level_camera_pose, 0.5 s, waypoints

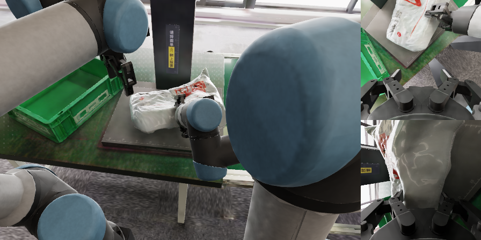R 9 577 552, -19 72 66, 20 69 -69, 71. L -151 389 489, 1 100 2, 62 0 -78, 85. Camera 702, 2 73 68, 100 -2 0
R502644388481572566520569431071 L462597372501600502562500422085

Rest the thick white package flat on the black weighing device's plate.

R497652387482572567518569430085
